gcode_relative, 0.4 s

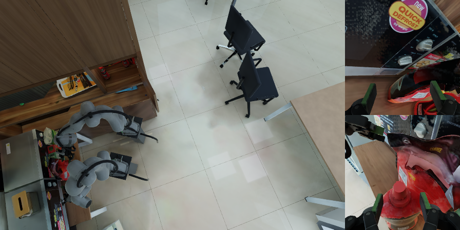R 406 267 205, 0 88 -47, 100 0 0, 67. L 350 519 186, 93 -10 -34, 16 -73 66, 91. Camera -619 173 2121, 6 -29 -95, -98 -21 0

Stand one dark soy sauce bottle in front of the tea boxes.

T1 G91 G1 X-16.0 Y-66.4 Z70.7 A-1.1 B0.1 C-10.4 S66.4
